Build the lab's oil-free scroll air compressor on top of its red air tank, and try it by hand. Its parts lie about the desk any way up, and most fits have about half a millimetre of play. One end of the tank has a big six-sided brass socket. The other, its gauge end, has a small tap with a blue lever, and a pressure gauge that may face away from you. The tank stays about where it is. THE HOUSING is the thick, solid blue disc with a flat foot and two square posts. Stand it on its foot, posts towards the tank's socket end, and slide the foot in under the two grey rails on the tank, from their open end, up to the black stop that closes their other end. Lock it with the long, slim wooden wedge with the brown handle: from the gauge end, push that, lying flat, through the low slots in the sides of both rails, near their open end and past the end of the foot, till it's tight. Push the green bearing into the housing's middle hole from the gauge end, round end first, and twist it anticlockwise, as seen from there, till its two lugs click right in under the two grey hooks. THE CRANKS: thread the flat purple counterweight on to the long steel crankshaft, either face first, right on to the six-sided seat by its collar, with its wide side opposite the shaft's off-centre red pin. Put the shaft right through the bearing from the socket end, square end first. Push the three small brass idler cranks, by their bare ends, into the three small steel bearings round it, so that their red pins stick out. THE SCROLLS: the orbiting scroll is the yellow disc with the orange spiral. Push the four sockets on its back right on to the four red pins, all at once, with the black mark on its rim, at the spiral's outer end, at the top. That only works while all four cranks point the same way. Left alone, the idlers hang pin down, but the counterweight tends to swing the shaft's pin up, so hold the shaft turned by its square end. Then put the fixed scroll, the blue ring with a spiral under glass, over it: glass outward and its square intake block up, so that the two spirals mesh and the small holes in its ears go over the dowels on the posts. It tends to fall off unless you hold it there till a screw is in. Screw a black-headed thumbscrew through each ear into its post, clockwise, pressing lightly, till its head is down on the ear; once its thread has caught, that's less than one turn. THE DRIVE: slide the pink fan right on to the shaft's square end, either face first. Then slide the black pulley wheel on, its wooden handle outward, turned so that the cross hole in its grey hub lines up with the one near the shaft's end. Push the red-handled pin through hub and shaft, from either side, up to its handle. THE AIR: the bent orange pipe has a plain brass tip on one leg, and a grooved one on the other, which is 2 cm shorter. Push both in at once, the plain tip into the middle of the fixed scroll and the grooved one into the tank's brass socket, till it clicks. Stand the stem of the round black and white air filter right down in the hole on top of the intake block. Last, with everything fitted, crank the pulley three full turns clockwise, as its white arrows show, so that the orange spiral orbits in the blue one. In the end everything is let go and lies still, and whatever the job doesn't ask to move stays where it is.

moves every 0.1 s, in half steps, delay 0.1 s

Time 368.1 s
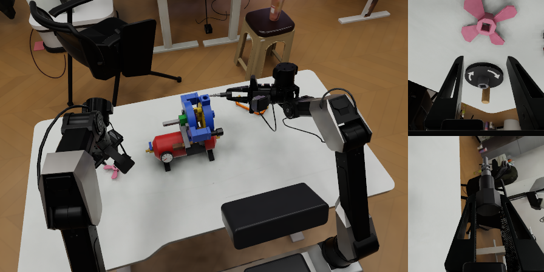C555 R516660404401512509493409542022 L426681353492598518439509421042

R483484487527480506490 L504524499489520509500
R483486489523484507490 L504524501492516506500
R488492492513490504490 L503516503495510503500
R483496493506496502490 L503516503498506501500
R481496494 L503516505
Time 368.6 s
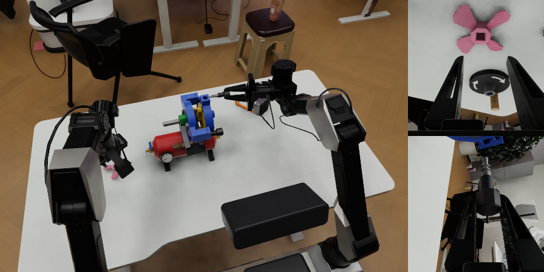C555 R514658402400508500492404527022 L426684352489599513431501428042

R478496491 L503516503
R479496494 L503514505
R481496494 L501516504
R481496494502498501490 L501514504
R487496496 L501512502
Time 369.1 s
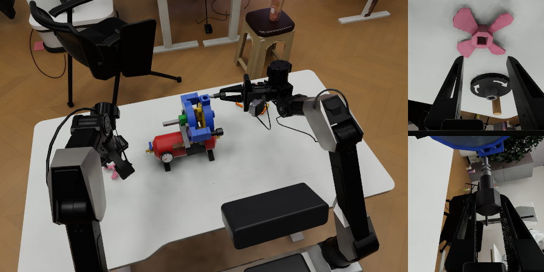C555 R511658401400508499492404526022 L426687353489599513431501428042

R490498497 L503506503
R496498499 L501504502
R496498499 L501504502
R496498499 L501504502
R496498499
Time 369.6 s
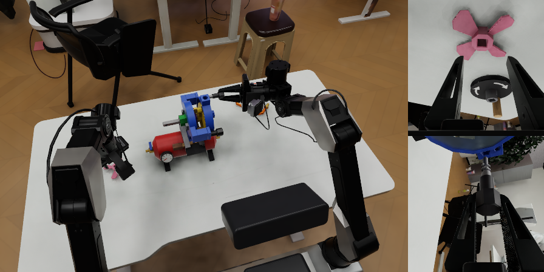C555 R510658400400508498492404525022 L426688353489599513430501428042

R496500499
hold
hold
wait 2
R495498496
R489498495
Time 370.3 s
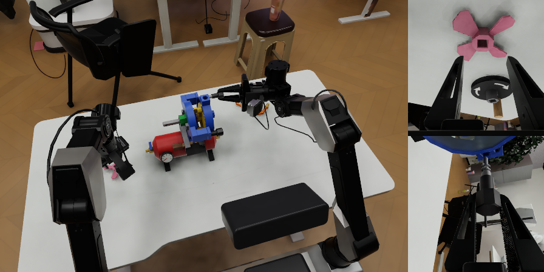C555 R509658400400508499492403525022 L426688353489599513430501429042

R489498495
R489498495
R488498497
R488500497
R487500496
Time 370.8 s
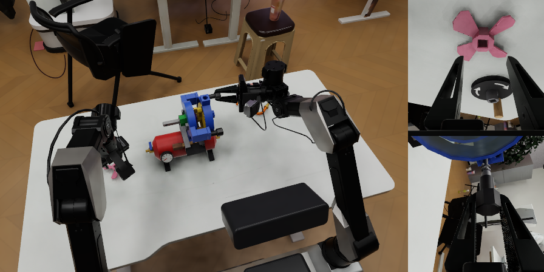C555 R506657399400508498492404525022 L426688353489599513430501429042

R487500496
R488498497
R494498498
hold
hold
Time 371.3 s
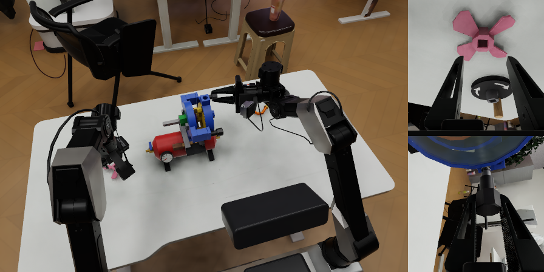C555 R504657399400508499492404525022 L426688353489599513430501429042

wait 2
R500498500
R498498499
hold
R496500499
R496500499
R496500499
hold
R497500497
R497500497
R497500497
R496500499
R494500498
R494500498
R493500496
R489500495
R485500494
R500500500
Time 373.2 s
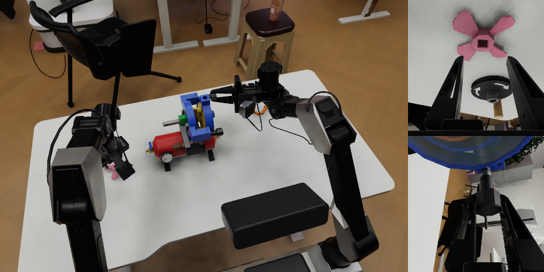C555 R503657399400508499492404526022 L426688353489599513430501429042

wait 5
R502498501
R502496501
R501496498
hold
R501498498
hold
hold
R499498498
R499500498
R496500499
R496500501
